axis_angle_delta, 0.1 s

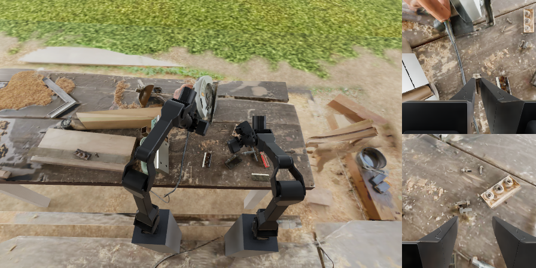R 408 -149 72, 50 35 -79, 56 -83 -2, 42. L 387 89 196, 37 -14 -92, -33 -94 1, 5. Camera -134 17 965, 53 2 -85, 5 -100 1

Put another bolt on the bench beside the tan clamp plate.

right position: 0.3 1.9 -1.6; rotation: 0.08 -0.05 1.00 4.1; gripper: 4.2
left position: -0.1 0.3 0.2; rotation: -0.21 -0.05 -0.98 0.7; gripper: 0.0
